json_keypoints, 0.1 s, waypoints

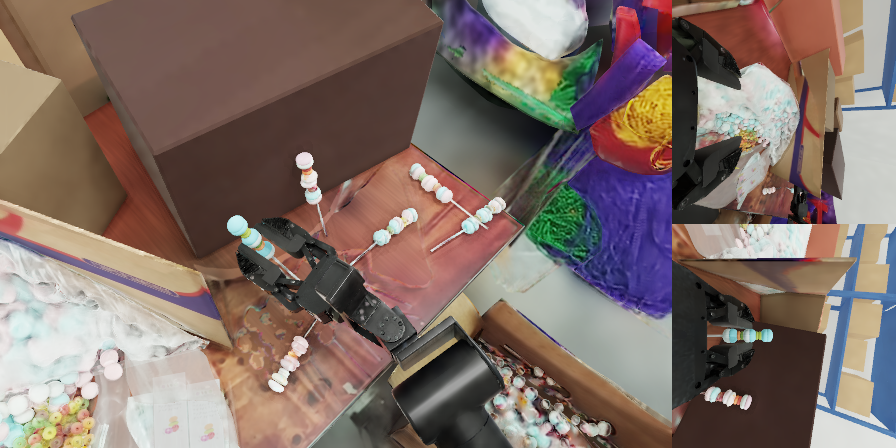R 497 -92 153, 85 51 -14, 53 -82 21, 26. L 263 434 265, 75 -32 -58, -40 -92 0, 82. Camera 142 -48 853, 43 -21 -88, -36 -93 4
{"right": {"points": [395.4, -153.1, 170.1, 485.0, -72.8, 148.7, 509.3, -110.5, 158.1]}, "left": {"points": [172.8, 472.8, 334.7, 242.3, 387.0, 265.1, 283.1, 480.9, 265.6]}}

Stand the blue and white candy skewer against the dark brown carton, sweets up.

{"right": {"points": [415.2, -133.1, 150.2, 517.4, -66.6, 145.7, 534.4, -107.0, 151.0]}}
